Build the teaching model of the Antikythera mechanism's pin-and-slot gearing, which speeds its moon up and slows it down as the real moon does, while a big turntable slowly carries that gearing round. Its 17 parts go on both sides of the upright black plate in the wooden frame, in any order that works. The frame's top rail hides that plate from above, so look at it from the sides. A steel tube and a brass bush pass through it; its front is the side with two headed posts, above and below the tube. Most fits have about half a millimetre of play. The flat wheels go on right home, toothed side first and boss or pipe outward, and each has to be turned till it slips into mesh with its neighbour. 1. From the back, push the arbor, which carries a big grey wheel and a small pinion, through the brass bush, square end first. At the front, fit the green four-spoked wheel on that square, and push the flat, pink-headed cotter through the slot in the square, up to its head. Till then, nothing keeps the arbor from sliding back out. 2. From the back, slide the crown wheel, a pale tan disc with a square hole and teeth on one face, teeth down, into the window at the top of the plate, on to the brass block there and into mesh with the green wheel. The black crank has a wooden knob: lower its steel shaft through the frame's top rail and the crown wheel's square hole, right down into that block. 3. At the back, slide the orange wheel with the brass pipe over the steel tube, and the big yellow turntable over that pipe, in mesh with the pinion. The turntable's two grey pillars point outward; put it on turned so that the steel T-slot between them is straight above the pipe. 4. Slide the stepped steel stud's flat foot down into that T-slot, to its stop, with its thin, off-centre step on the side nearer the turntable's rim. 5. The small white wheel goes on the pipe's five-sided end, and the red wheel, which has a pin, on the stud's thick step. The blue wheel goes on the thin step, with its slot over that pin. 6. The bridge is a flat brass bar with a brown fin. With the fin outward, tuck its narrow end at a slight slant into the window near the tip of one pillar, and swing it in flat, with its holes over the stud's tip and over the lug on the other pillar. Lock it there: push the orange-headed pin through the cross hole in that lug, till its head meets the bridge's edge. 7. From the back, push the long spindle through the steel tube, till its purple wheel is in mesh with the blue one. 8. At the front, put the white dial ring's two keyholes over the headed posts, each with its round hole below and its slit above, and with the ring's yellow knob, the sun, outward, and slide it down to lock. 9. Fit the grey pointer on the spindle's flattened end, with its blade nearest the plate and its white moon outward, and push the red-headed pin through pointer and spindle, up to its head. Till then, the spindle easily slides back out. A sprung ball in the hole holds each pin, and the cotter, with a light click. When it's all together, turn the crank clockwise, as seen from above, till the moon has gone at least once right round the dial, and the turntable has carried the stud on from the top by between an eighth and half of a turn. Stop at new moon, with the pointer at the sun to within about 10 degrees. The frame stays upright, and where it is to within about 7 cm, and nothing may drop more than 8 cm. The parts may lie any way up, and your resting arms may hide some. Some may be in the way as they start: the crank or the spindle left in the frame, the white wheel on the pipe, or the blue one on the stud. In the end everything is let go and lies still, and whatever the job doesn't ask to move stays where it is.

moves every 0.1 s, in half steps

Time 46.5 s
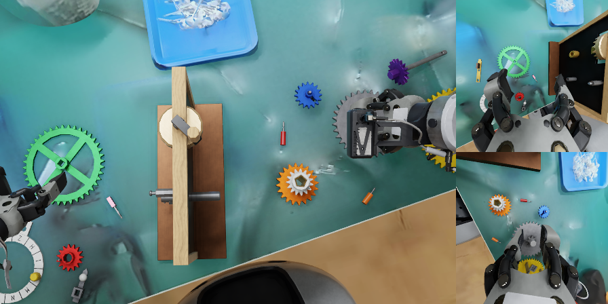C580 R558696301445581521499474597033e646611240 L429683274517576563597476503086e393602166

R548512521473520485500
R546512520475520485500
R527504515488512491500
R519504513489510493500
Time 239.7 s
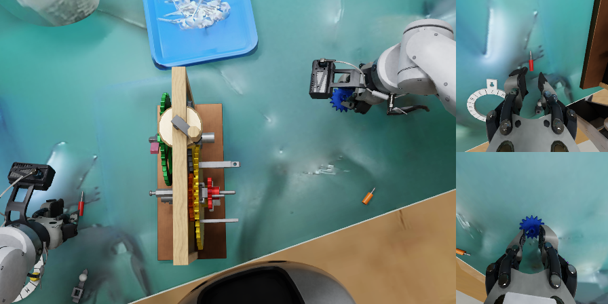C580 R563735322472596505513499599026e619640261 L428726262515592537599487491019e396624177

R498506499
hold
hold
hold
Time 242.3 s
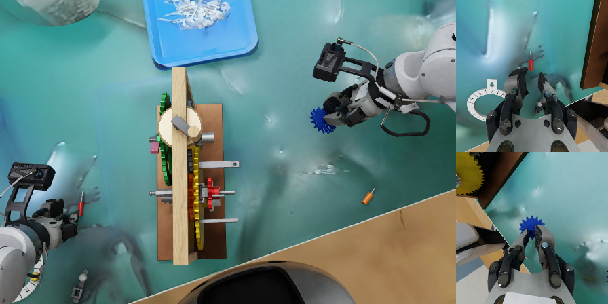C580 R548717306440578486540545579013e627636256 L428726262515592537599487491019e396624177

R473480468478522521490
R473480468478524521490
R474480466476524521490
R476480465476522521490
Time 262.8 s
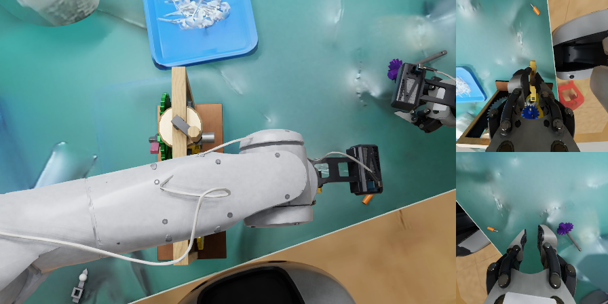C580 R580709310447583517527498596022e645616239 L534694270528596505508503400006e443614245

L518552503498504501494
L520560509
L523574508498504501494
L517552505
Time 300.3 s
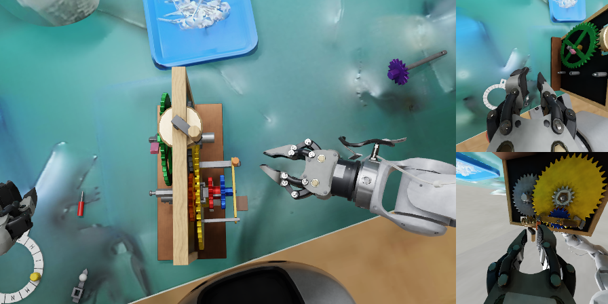C580 R517692282409533526474505404020e638630245 L425683268517576563597476503015e394599160

R539510518506510479500
R541516525508516471500
R545516533511518468511
R541514532512516470511
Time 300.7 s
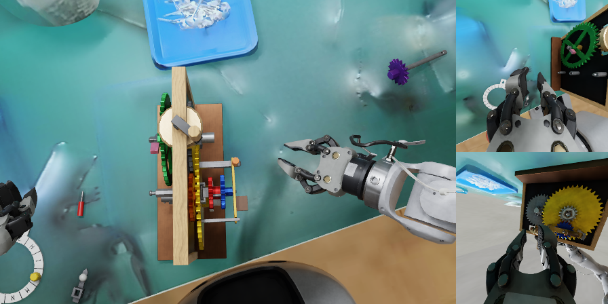C580 R526697286422550538466517407026e641626243 L425683268517576563597476503015e394599160

R541514533512516470507
R539516533510518470500
R539516533510518470500
R537516531510516470500
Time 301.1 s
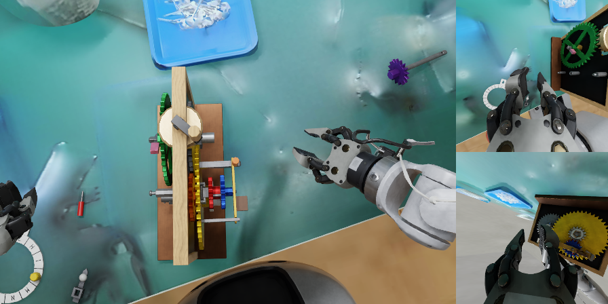C580 R536702293441563551460532414030e641625244 L425683268517576563597476503015e394599160

R539516531510516470500
R539516531510518470500
R541518532510518470500
R539518531510516470500
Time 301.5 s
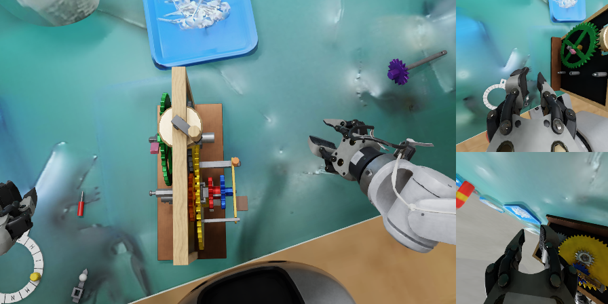C580 R545707299464571561459547422030e638629246 L425683268517576563597476503015e394599160

R543520534510516470500e482534506
R545518534510518470500e480536505
R547522533508520469500
R547522533508518469500
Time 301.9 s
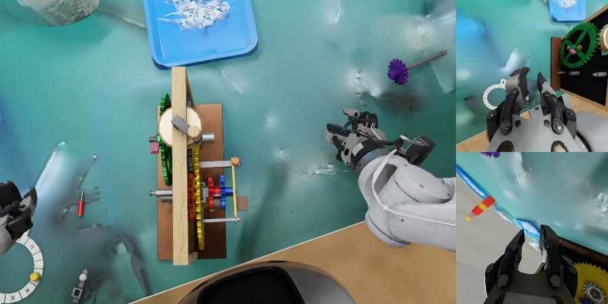C580 R556712305490572569463562430030e634635247 L425683268517576563597476503015e394599160

R547520535510516470500
R548520537510518470500
R549522535510518470500
R547520535510518470500
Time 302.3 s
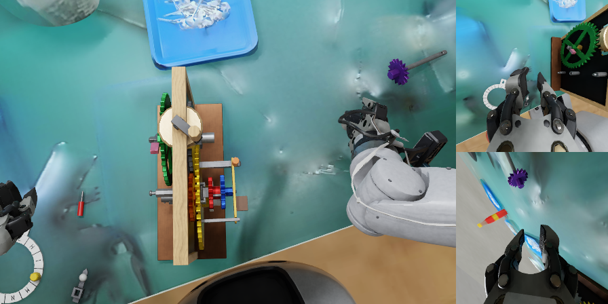C580 R568716312516566573471574439030e628641250 L425683268517576563597476503015e394599160

R547522535508518469500
R544522536508518469500
R543522534511516468500e456544501
R539522533511516468500e452548496
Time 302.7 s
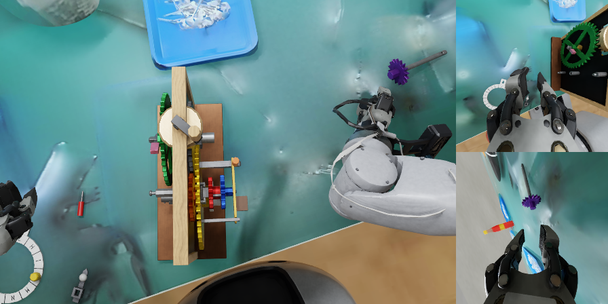C580 R578721319539554574483584448030e620649251 L425683268517576563597476503015e394599160

R533526525508520469500
R527524524508520469500
R521530499502518486500
R500532494502516486500
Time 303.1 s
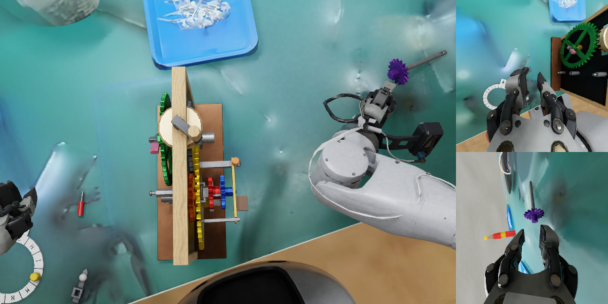C580 R582724324556541572495589454030e608662242 L425683268517576563597476503015e394599160

R487518509506514479500
R484526500502514484500
R495518503500508494500
R506510510
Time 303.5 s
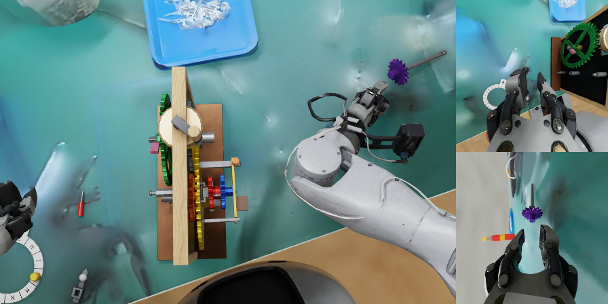C580 R581728324564534569501590456030e596669238 L425683268517576563597476503015e394599160

R510504515e480512480
R510502517502502499500e477514475
R512512503
R509508506
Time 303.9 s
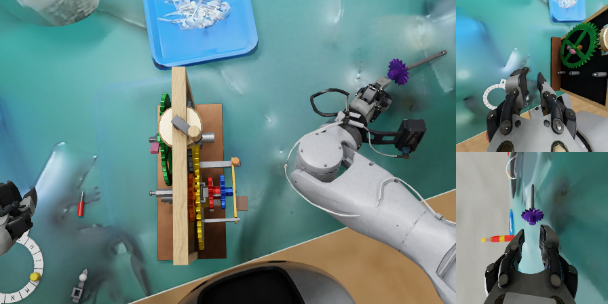C580 R582729327564533569501590456030e593670235 L425683268517576563597476503015e394599160

R510504511
R508500510e483508485
R502498507e483508485
R503504497
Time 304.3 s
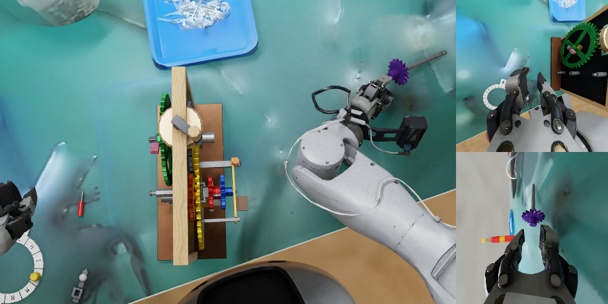C580 R583729328564532569501590457030e591671234 L425683268517576563597476503015e394599160

hold
hold
hold
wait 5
R508504510
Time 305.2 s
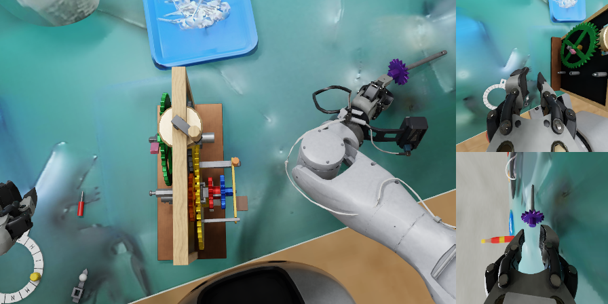C580 R583730328565533569501590456030e591671234 L425683268517576563597476503015e394599160

R514508516
R518506519
R511502513e483504493
R509502513e482506491
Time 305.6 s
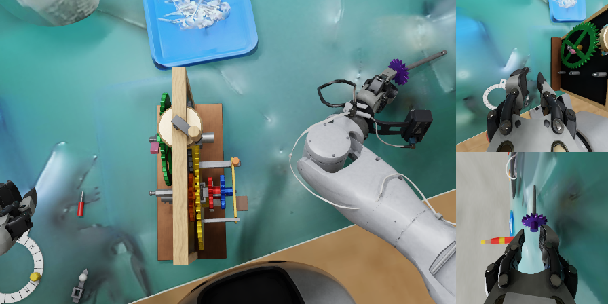C580 R586730332564532570502590457030e591671234 L425683268517576563597476503015e394599160

R507510504
R509508504
R508504508
R507502512
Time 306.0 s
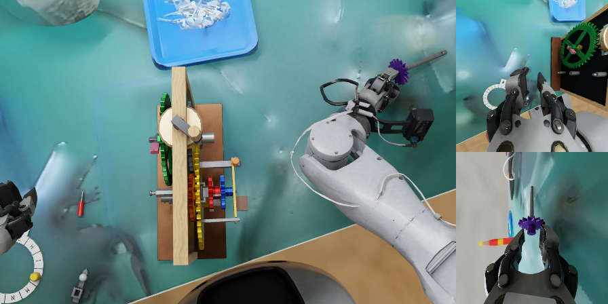C580 R587732332565533569501590456030e589672234 L425683268517576563597476503015e394599160

R506502510e484502498
R504500507e483504493
R502504499500502500470
R501504496498502499470
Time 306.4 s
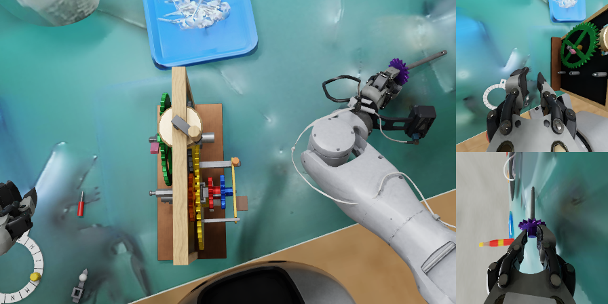C580 R588732334565532569501590457018e588672233 L425683268517576563597476503015e394599160

R498502499500500500482
R498500499500500500483
R498500499500500500483
R498500499500500500483
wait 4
R498474499
R498448499
R490446489504482499490
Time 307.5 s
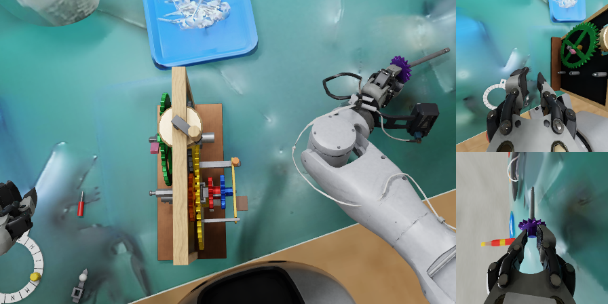C580 R587726333564533570501590457018e591672231 L425683268517576563597476503015e394599160

R483460477506466500490e567500433
R481478464503458497490e571494426
R483484461503462497490
R483488462505462497490
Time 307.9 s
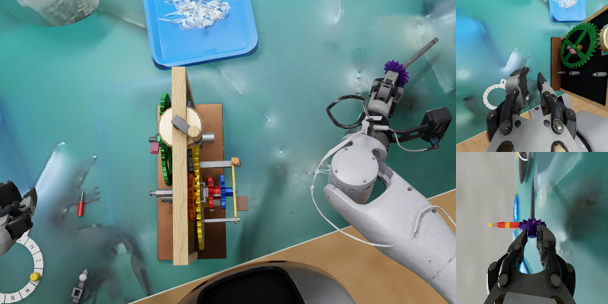C580 R583721328543530585513592462018e604670219 L425683268517576563597476503015e394599160

R478490465505460497490
R478492465503458497490
R480492466505458497490
R481492464505460495490
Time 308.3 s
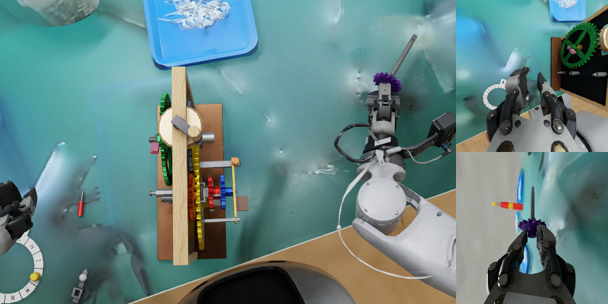C580 R578719322517526595523593471018e618664214 L425683268517576563597476503015e394599160

R479494463503460495490
R477492463503460497490
R478490465505460497490e550458490
R478490465505458495490e545458493
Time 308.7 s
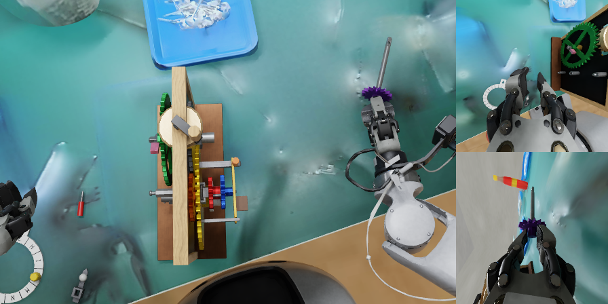C580 R572717315489523597531593482018e629656213 L425683268517576563597476503015e394599160

R482490464505460495490
R482488466505460497490
R480490466505460497490
R478490465505460497490
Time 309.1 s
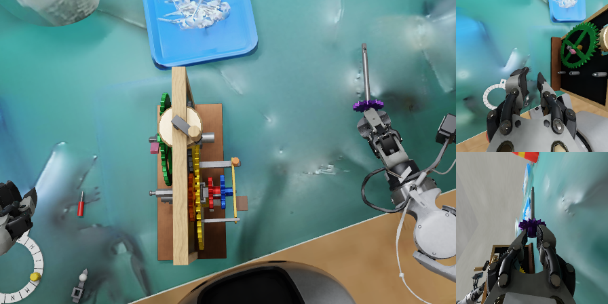C580 R568714308463519591535593495018e636648215 L425683268517576563597476503015e394599160

R481490464503460495490
R481490464503460495490
R478488465505460497490
R480490466505460497490
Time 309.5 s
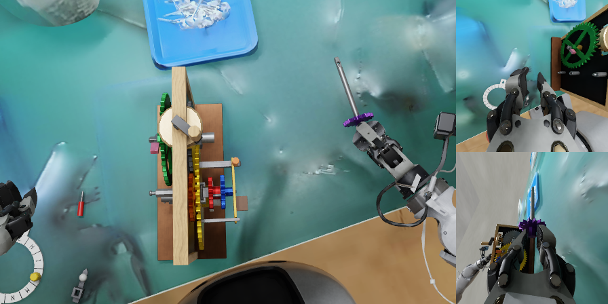C580 R563712301439517577536593508018e640641219 L425683268517576563597476503015e394599160

R480488468505460495490
R481484470505460495490
R479484470505460497490
R481484470507462498490e505488512
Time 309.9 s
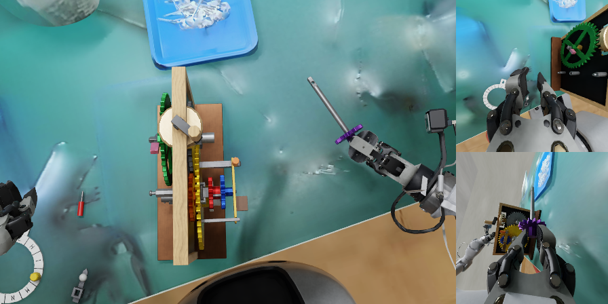C580 R558709294419516557534592521018e643636223 L425683268517576563597476503015e394599160

R481484470507462498490e501494511
R480482472507462498490
R480482474507462498490
R480482474506462500490
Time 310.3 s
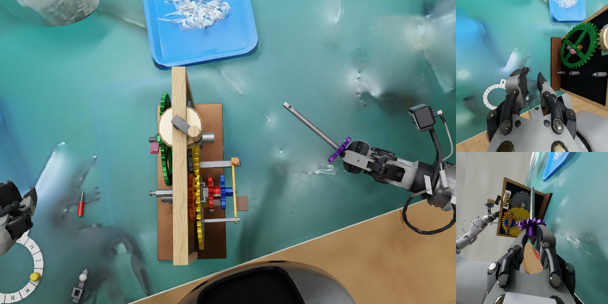C580 R553706287407515533527590533018e642635226 L425683268517576563597476503015e394599160

R480486472504462499490
R480486472505462497490
R478486474507462498490
R478488474506462500490e484524514
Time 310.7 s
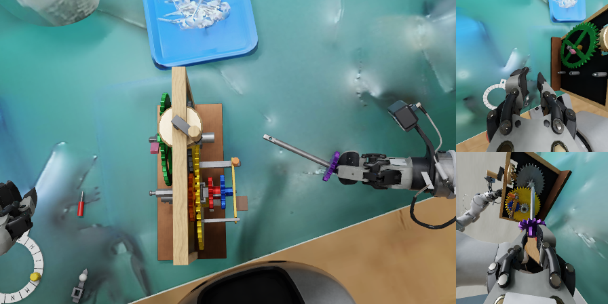C580 R549704279402517505518589542018e641637231 L425683268517576563597476503015e394599160

R478490474506462502490e478532513
R475494477506462502490
R475500479506462500490
R471512478506466502490
